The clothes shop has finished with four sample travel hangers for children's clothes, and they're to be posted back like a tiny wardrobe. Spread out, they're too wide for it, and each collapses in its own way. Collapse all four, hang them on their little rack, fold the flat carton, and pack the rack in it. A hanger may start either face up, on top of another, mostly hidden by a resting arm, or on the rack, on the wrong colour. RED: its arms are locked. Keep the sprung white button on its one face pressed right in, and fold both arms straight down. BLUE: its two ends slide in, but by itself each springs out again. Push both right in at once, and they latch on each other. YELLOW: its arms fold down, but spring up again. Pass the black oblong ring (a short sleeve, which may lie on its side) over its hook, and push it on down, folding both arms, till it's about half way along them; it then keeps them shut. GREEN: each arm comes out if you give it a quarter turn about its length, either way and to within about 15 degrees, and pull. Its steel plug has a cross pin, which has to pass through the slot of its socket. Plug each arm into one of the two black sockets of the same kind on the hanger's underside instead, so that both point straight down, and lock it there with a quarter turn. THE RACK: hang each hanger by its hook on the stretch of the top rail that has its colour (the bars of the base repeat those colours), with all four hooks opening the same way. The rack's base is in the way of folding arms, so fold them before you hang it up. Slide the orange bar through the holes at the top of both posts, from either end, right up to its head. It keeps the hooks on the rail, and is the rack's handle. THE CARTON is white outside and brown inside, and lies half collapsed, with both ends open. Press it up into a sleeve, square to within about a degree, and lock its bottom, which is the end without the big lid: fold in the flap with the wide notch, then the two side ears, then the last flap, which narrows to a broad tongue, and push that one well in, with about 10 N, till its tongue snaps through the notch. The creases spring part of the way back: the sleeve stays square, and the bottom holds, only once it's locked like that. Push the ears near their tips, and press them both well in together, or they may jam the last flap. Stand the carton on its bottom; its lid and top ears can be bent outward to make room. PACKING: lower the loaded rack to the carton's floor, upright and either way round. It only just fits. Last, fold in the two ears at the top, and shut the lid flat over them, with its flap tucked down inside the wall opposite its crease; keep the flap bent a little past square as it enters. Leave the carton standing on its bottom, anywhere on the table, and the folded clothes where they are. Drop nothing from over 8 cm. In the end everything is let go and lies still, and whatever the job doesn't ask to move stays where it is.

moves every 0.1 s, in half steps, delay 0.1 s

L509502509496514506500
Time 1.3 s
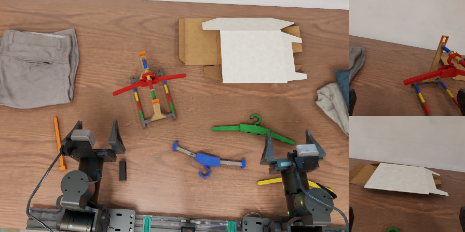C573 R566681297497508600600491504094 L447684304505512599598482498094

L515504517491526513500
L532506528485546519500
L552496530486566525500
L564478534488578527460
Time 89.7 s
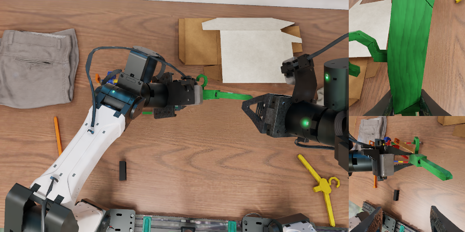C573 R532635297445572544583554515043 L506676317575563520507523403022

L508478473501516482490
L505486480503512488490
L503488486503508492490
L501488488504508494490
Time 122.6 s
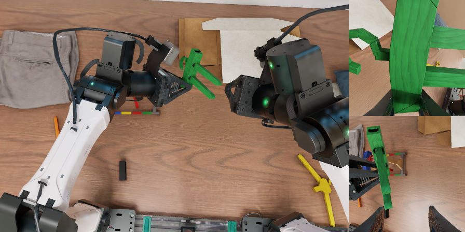C573 R526640309462580547591542502041 L504663319586547518545443431021

R479484455524448504500 L487512493600524521490
R485500451532458502500 L485516493606526525490
R488510447538468497500 L486520495608526527490
R492518444538476493500 L487522493608526527490
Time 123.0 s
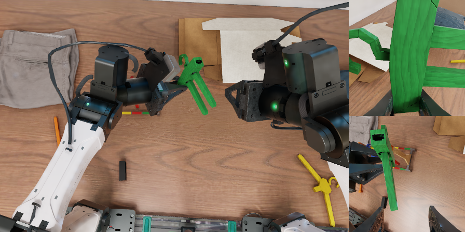C573 R525640305452575546588541523041 L501662320586541532539491408021

R494522440537482487500 L487522493608526529490
R500526442537488483500 L487522491608524529490
R493540456535494480500 L487522493608524529490
R484552471533498478500 L485522493606524527490
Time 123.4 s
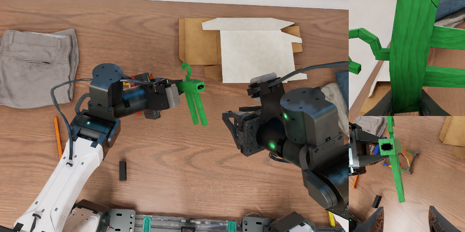C573 R524644295450567556586532539041 L500663319587528541524549416021

R476556496522504472500 L485524491606524527490
R473554514514510469500 L487524485604526527490
R478520530496510468500 L493528484576522523490
R487498537480506469500 L497532486549518519490
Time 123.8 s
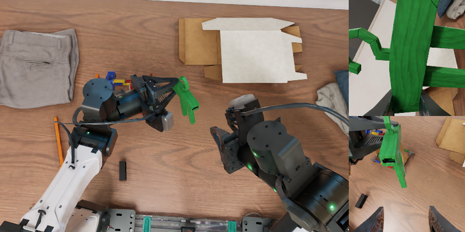C573 R519653292459568561589515543041 L498662320589512545509591458021

R488472531487504485500 L501530490523512512490
R485464519 L501526492509508507490
R494472506504498504500 L502524494
R496480504 L500524494
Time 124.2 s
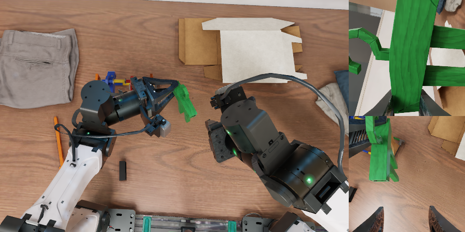C573 R517654295468577555591509540041 L497662319590510542501597475021

R496480504 L500524496494502500490
R496482506 L500524496492502499490
R496488504 L500520498492502499490
R496496502 L500512498494502498490
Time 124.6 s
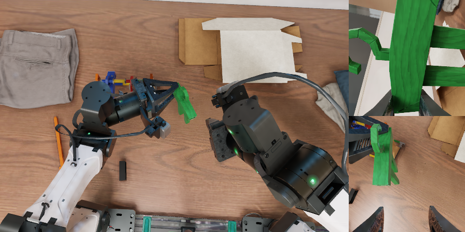C573 R517652296468576556591509540041 L497664318591511541500597475021

R496500500 L500504498
R496498500
hold
hold
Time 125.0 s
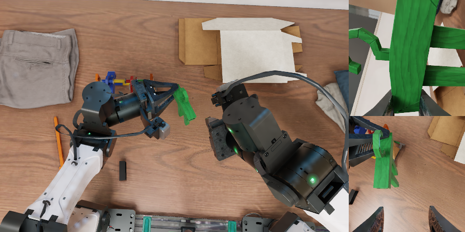C573 R517651296468576556591509540041 L497665318591511540500596473021

hold
hold
hold
R472506496500500502507
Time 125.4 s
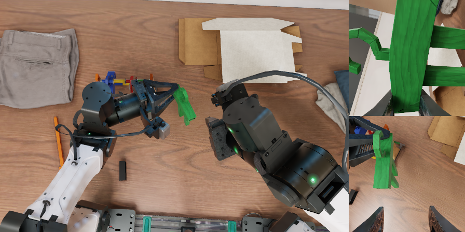C573 R517651296468576557591509540041 L497665318591511540501596473021

R445510492500500502507
R438518500
R449522512502504502500
R468528524504508502500
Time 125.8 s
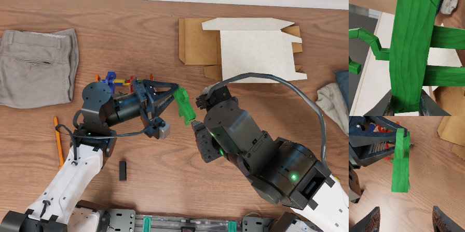C573 R510654296466577554590510543047 L497665318591511540501596473021

R478536526502508502500
R489540517500506498500
R495548514496506494500
R495546516498504496500
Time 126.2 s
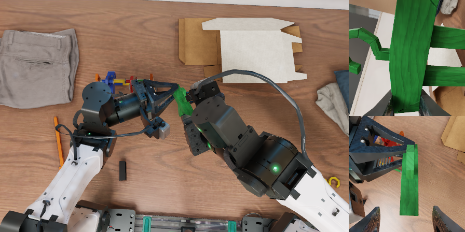C573 R505656300464574557590511542047 L497665318591511540501596473021

R493544517498504496500
R497544512496504494500
R501536508496504496500
R501534508
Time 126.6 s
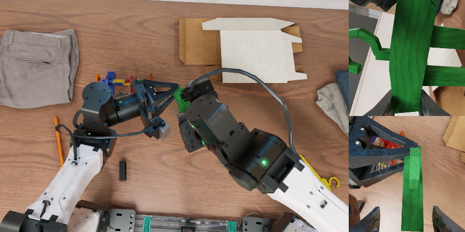C573 R503659302465574557590511542047 L497665318591511540501596473021

R501534508
R499536508
R499538508496502496500
R499536508
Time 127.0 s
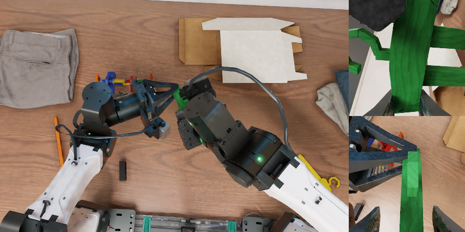C573 R502661304465574557590511542047 L497665318591511540501596473021

R502532504
R504530500
R504526498
R502524498
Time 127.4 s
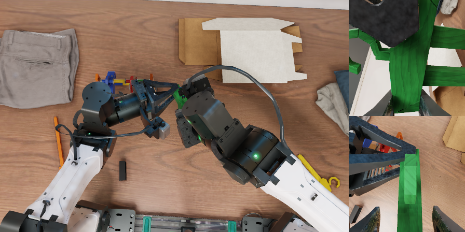C573 R502662305465574557591511541047 L497665318591511540501596473021

R502524498
R502522498
R502518498
R502510498
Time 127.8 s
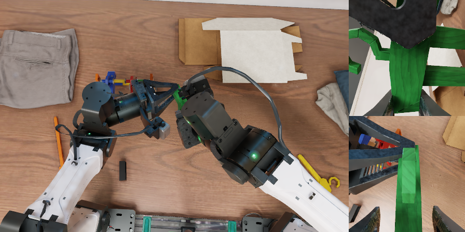C573 R502664305466575557591510541047 L497665318591511540501596473021

R500506500
hold
hold
hold
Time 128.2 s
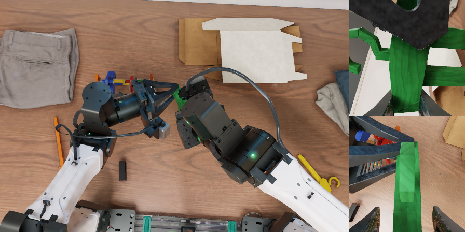C573 R502665304466576556591510541047 L497665318591511540501596473021

R500500500500500500460
R500500500500500500460
R500500500500500500475
R500500500500500500480
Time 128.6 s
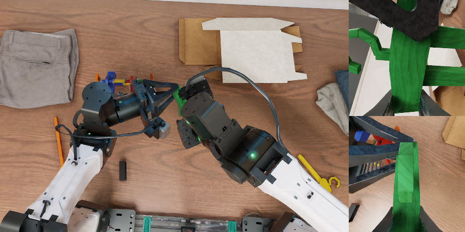C573 R502665305466576556591510541020 L497665318591511540501596473021

R500500500500500500480
R500500500500500500480
L500500500500500500519
L500500500500500500519
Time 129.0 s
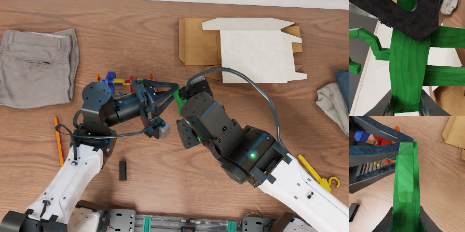C573 R502665305466576556591510541020 L497665318591511540501596473023

L500500500500500500514
hold
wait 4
L471498488
L440494474
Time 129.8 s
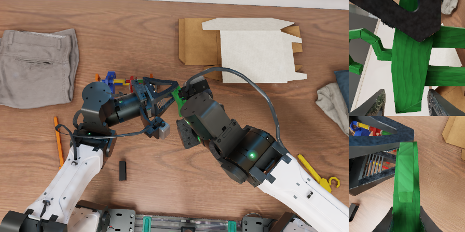C573 R502665305467576556591510541021 L497666318591511540501596473039

L421488459
L422478447506506500500
L422496447486496505520
L422516451466484508520
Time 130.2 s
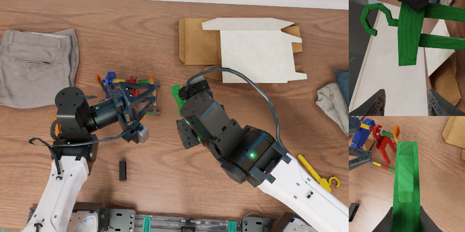C573 R502665305467576556591510541021 L482666315588514545503594466044

L419512461467474514509
L416496476473468518500
L411492484476466524500
L405500487472464526500
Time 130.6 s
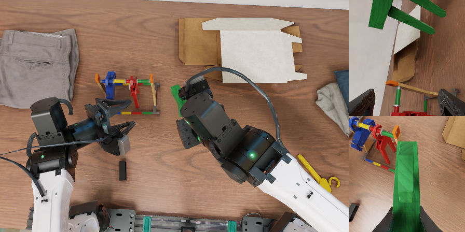C573 R502665305467576556591510541021 L468674306579535550509575434059

L401508489470464530500
L399516491464464531500
R468532496506516498490 L399522489460464531500
R435566494512532495490 L397526485454464531500
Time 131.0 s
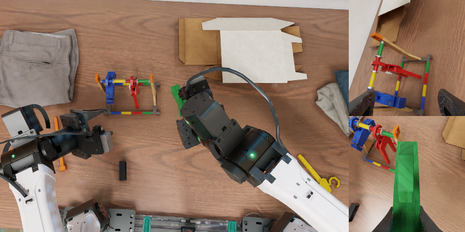C573 R502665305466575557591510540021 L453678302563556554520556419059

R414598496513548489490 L394530481450462530500
R418610504515560487490 L392532477446462528500
R427598523521564490490 L390532474444460526500
R427574539528562498490 L390532472440456526500
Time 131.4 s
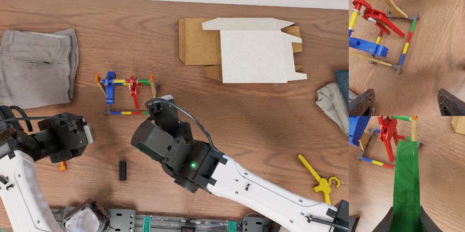C573 R486684302482576562596501527021 L437684298546577545533532411059

R437550546530554506490 L396528471442456524500
R449542542528544506490 L400526471443456522500
R470514530523530506490 L410522472449460520500
R483490519519518507490 L420518473453464517500
